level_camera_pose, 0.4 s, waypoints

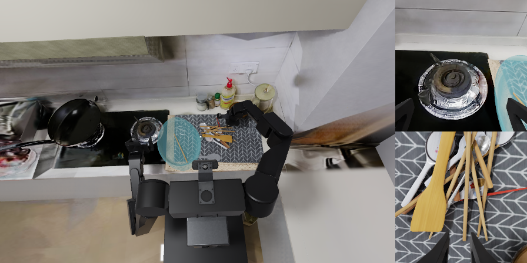R 172 1181 699, -27 96 -1, -5 0 100, 21. L -340 1099 562, -4 37 93, 100 -3 5, 100. Camera 1298, -1 88 48, 100 2 0
R543795425473596499495500600021 L415775391496537593600497505100

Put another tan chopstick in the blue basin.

R548805427473596499494500600022 L415775391496537593600497505099
